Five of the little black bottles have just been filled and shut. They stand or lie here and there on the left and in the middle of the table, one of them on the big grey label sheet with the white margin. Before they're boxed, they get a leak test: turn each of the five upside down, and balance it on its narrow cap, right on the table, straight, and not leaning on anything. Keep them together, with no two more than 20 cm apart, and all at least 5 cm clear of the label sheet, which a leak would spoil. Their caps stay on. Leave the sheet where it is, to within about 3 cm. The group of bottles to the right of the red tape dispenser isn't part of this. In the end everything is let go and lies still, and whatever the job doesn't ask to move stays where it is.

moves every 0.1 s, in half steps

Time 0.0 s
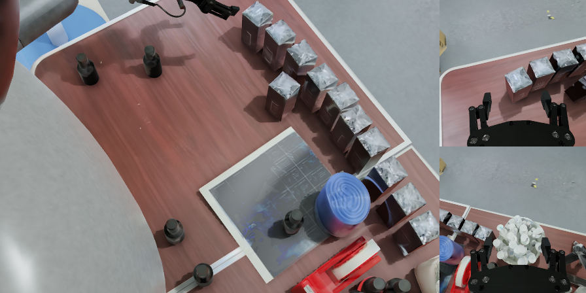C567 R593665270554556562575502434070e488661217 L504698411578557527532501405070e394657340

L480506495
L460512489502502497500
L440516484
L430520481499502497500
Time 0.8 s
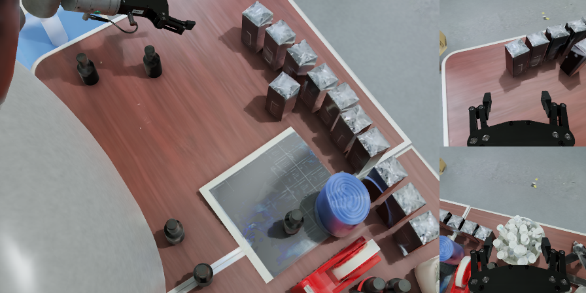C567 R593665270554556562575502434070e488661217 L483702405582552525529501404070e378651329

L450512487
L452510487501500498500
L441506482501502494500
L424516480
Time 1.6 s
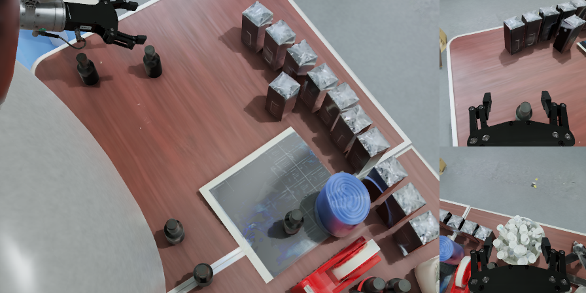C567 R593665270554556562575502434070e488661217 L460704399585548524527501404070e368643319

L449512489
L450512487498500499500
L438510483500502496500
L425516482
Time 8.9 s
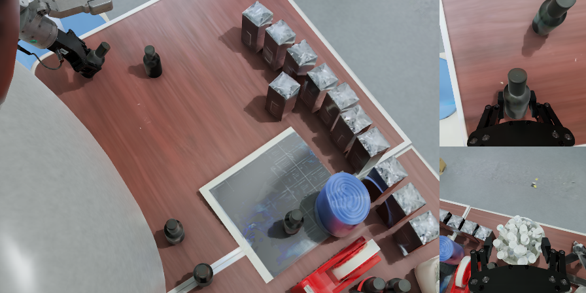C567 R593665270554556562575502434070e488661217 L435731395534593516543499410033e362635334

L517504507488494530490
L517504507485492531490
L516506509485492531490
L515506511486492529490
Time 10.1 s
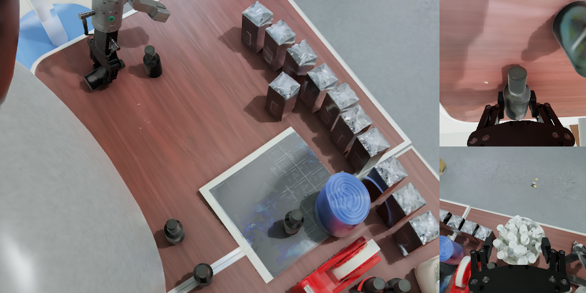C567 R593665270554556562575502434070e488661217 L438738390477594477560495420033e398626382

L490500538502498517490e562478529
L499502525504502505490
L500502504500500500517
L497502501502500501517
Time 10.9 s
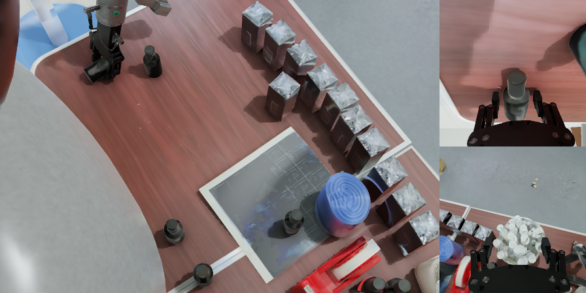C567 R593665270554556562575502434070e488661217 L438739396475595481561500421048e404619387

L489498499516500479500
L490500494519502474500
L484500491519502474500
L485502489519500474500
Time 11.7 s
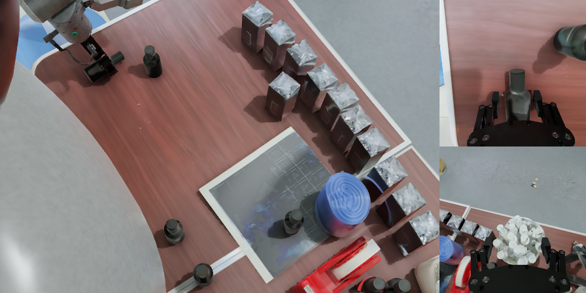C567 R593665270554556562575502434070e488661217 L440738398517598513560500420048e386606385

L479506484518498476500
L482506483518498476500
L479508484518500476500
L478508485518500476500
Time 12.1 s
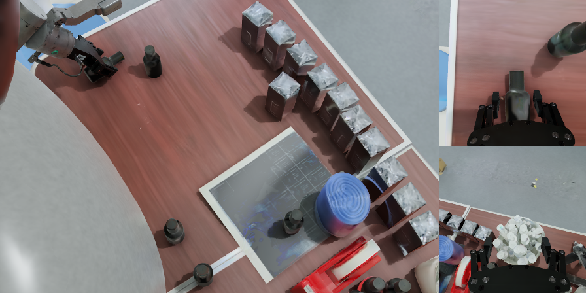C567 R593665270554556562575502434070e488661217 L440737398535589527561500420048e384606384

L478510485516500477500
L481510485516500477500
L483510486518500476500
L483512486518500476500
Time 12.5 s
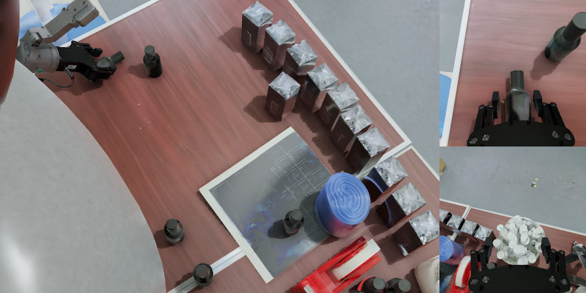C567 R593665270554556562575502434070e488661217 L440736398553575540561500421048e384612382

L483514486518500476500
L485512487519500474500
L486512485518500476500
L487512486518500476500e491568451
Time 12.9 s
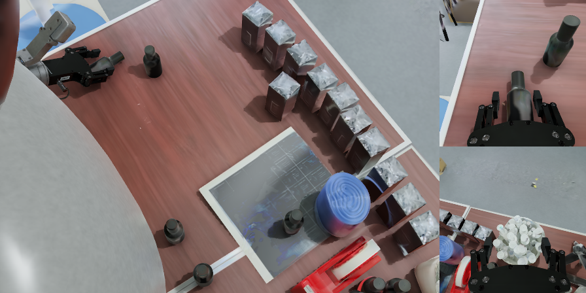C567 R593665270554556562575502434070e488661217 L439736398566554551561500421048e386624377

L491510488516500479500e488560449
L484512488511498485500
L490510490504500493460
L496506491501502498460
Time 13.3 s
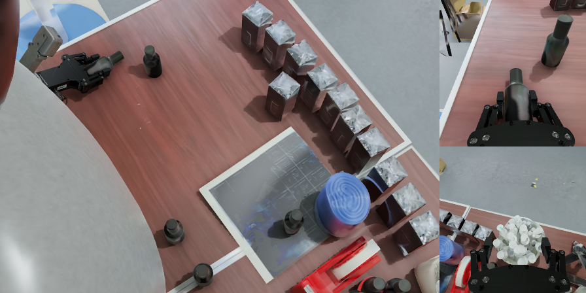C567 R593665270554556562575502434070e488661217 L438737396572541556561500421034e384634369

L498502496500502500465
L500502496500500500468
L500502496500500500468
L500502496498502499468
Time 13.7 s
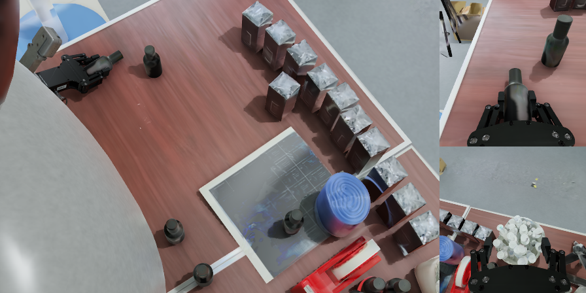C567 R593665270554556562575502434070e488661217 L438737396572540556561500421033e384633370

L499482497496504502490
L499462497497504505490
L500468504e477466512
L499490502e483488497
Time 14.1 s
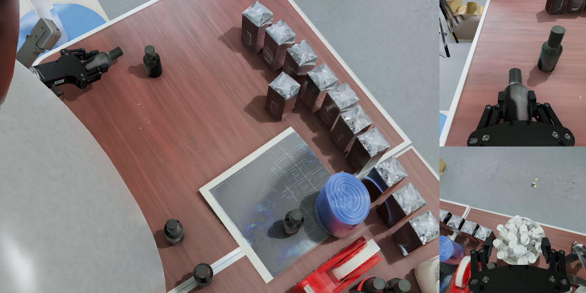C567 R593665270554556562575502434070e488661217 L438732396573543554559500419033e382628372

L496498500
hold
hold
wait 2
L497476505492510509490
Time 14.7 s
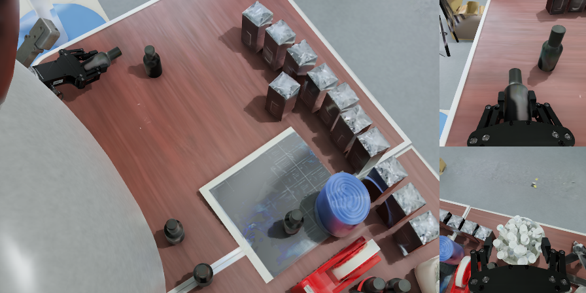C567 R593665270554556562575502434070e488661217 L438732395573545552558500419033e381626373

L494454510486520520490
L486452533489524524490
L486466536488524525490
L483476541490522526490
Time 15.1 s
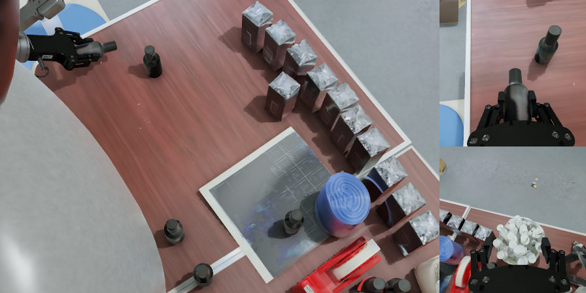C567 R593665270554556562575502434070e488661217 L435725399570563533543499410033e379607381

L486478545491522525490
L489482547492522526490
L493482549493522524490
L503484550495524525490
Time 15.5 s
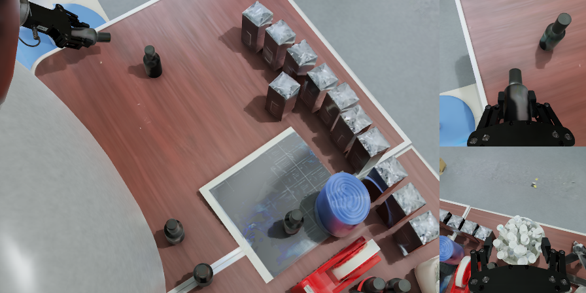C567 R593665270554556562575502434070e488661217 L432723405562576517529498404033e379596383

L509486553497524526490
L522486550498522524490
L530492545499522525490
L542494536499522525490
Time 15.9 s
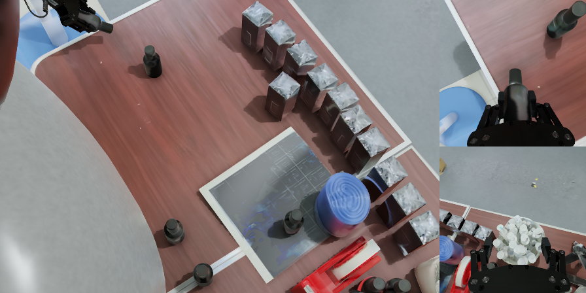C567 R593665270554556562575502434070e488661217 L434723414543590503508499400033e380594383

L549496528499522525490
L553496516502524524490
L555498508503524523490
L555498492503522523490
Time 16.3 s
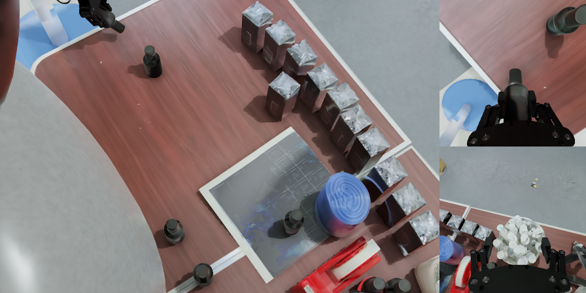C567 R593665270554556562575502434070e488661217 L441723416526597498492500400033e382600384

L553500484502522524490
L549500475502524524490
L547500474506524522490
L538504473508524523490
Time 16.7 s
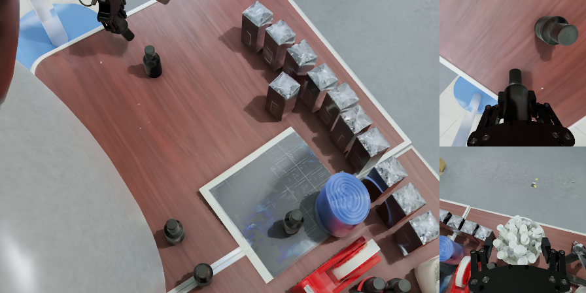C567 R593665270554556562575502434070e488661217 L449724412502600500473500404033e390609386

L533506475507524525490e542546503
L529508477508524526490e545544503
L527510481509522524490
L520512486510524522490
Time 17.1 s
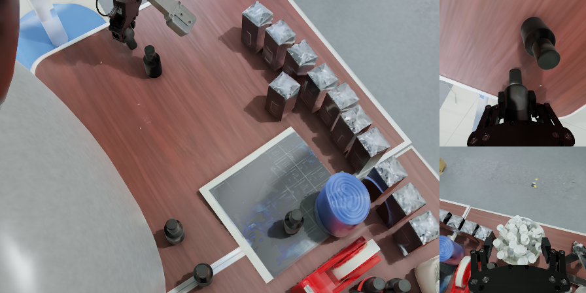C567 R593665270554556562575502434070e488661217 L452726408483598508457500410033e399617387

L516512493512524523490
L510512494514524524490
L511512497515524522490
L505514499512518516490
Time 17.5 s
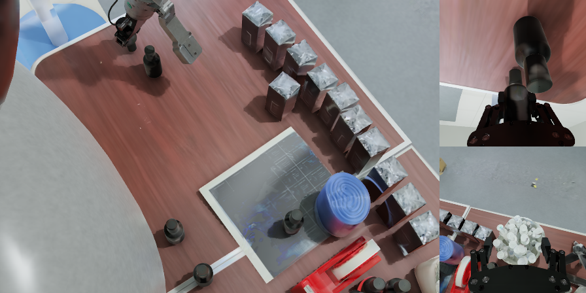C567 R593665270554556562575502434070e488661217 L453728408470593522442500419033e409621387

L505514499507512508490
L502508501504504505490
L503510499
L502514501
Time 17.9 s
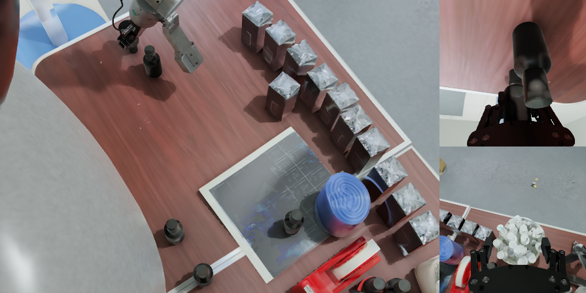C567 R593665270554556562575502434070e488661217 L454730408468591525440500420033e412623387

L500510500
L498506499
L498506496
L498506496
L498506496
L498506496
L498506496
L498506496
L498506496
L498502496497502501517
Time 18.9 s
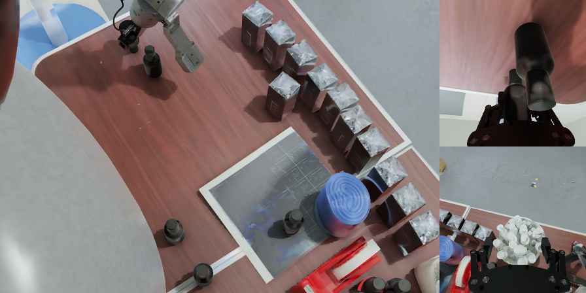C567 R593665270554556562575502434070e488661217 L454731408468591525440501420033e412623387

L498498496497502501517
L498498496499500502514
hold
hold
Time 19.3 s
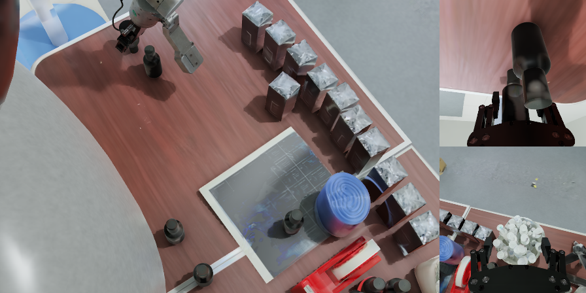C567 R593665270554556562575502434070e488661217 L454730407467591524439499420048e412622387

hold
L503480499
L506458497
L511444497499496495500
L510440494496490491500
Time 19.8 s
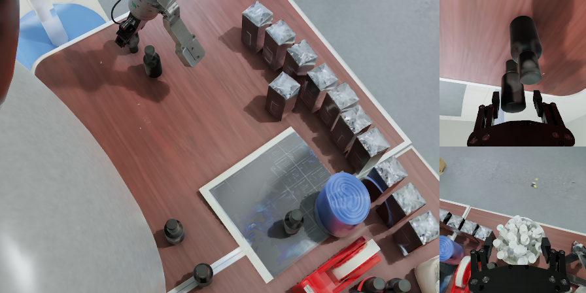C567 R593665270554556562575502434070e488661217 L455722406468592522441499419048e410618389

L508446493493480484500
L509456492489474480500
L501468489488472477500
L499476486490472478500
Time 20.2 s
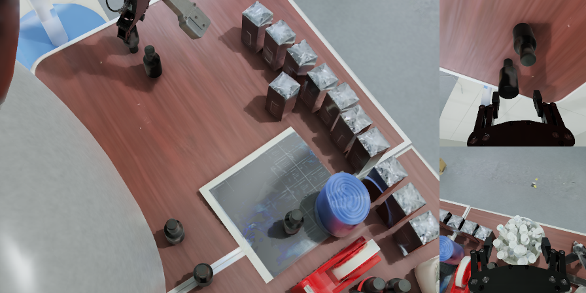C567 R593665270554556562575502434070e488661217 L457714403480598509457500410048e401613389

L495486481491472479522e451480493
L497492477492472477522
L494494478492472477514
L493496475494472478500
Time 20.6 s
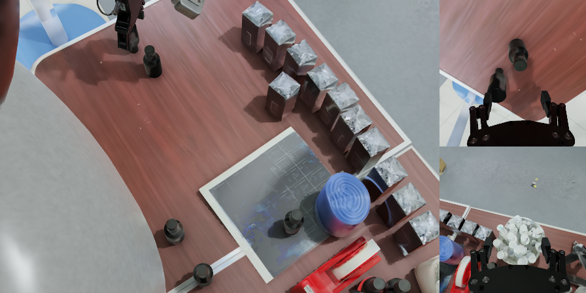C567 R593665270554556562575502434070e488661217 L458712399495600501475500403069e392610387

L492500474497472477500
L493502473497472477500
L490502473497472477500
L492502474499472478500
